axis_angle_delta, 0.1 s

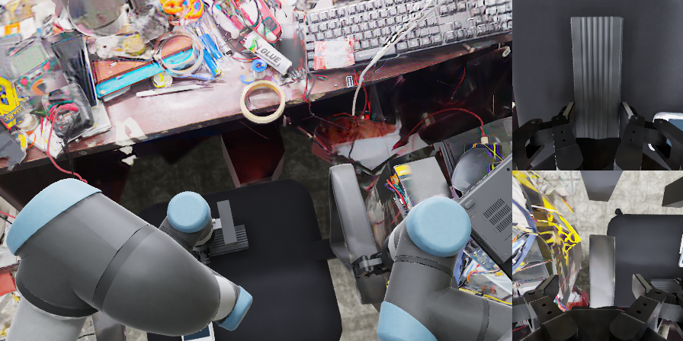R 305 -274 137, 0 0 -100, -7 100 0, 85. L 463 60 -190, 0 0 -100, -100 -7 0, 51. Camera 155 -22 1157, 33 -5 -94, -14 -99 0

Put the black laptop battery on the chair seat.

right position: 0.0 0.0 0.0; gripper: 8.5
left position: 0.0 0.0 -0.4; rotation: -0.41 -0.52 0.75 0.1; gripper: 1.1
